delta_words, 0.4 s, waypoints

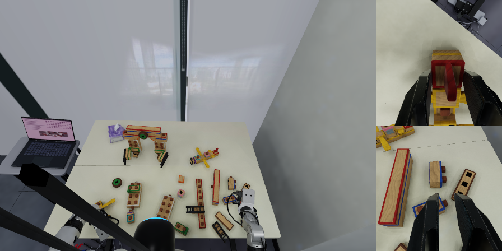R 270 850 341, 10 55 83, 99 1 -12, 16. L -369 965 243, 1 100 -1, -81 0 -59, 31. Camera 1000, 2 73 68, 100 -2 0

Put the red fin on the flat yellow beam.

R left 2 down 1 away 1 tipaway 0 open 3 L up 2 away 1 tipaway 0 close 31
